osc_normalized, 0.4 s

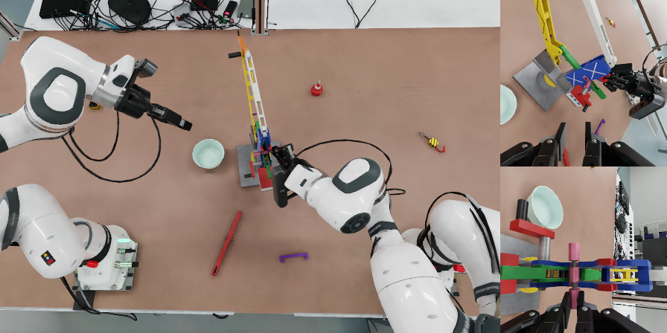R 268 -43 226, 74 48 -48, 48 12 87, 13. L 274 206 372, -8 -73 -68, -49 -57 66, 24. Camera -124 9 1060, 38 3 -93, 2 -100 -3

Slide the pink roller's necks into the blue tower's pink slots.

[-0.002, 0.009, -0.002, -0.008, 0.000, -0.049, 1.00, 0.000, 0.000, 0.000, 0.000, 0.000, 0.000, 0.44]
